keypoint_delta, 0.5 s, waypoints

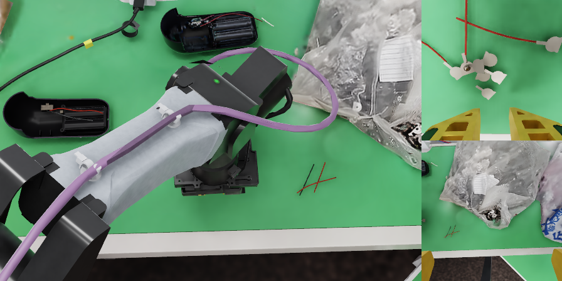R 272 548 266, -1 89 46, 100 0 0, 93. L -8 825 231, -1 100 -2, 100 1 5, 19. Camera 856, -1 94 33, 100 1 0

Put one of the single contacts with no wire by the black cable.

R500500500 L497497502506499505497500503
